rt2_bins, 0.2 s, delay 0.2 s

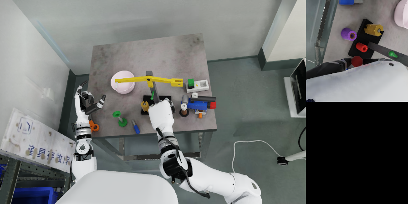R 460 -4 137, 38 27 -88, 79 40 46, 16, tips -38 130 188, -45 166 207, -50 121 152, -70 125 143, -91 130 136. L 563 282 152, 74 -58 35, 57 81 13, 100, tips 19 64 198, 18 194 209, 33 118 159, 55 122 155, 77 127 151. Camera 123 -129 908, 44 18 -88, 9 -98 -15

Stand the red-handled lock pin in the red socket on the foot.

0 131 127 124 147 144 114 229 128 128 128 128 128 128 128 128 128 128 128 128 128 128 128 128 128 128 128 128 128 0 128 128 128 128 128 128 128 128 128 128 128 128 128 128 128
